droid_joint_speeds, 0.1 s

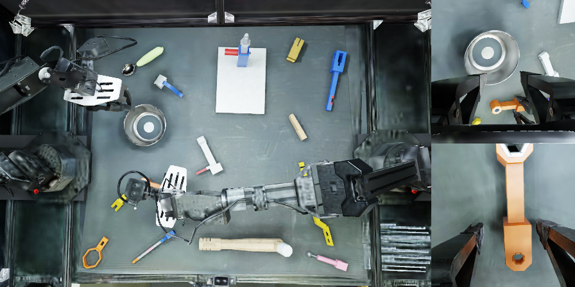R joints 8 49 -34 -7 58 25, -66 146 22, 7 31 -95, 97 -24 -1, 49. L joints 48 -21 38 -23 62 -29, 144 232 157, -10 -37 -92, -8 -92 38, 40. Camera 1 -7 855, 8 2 -100, 0 -100 -2

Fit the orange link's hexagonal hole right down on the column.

[0.00, -0.01, 0.00, 0.00, 0.01, -0.01, 0.21, -0.04, 0.02, -0.02, 0.05, 0.00, -0.06, 0.36]
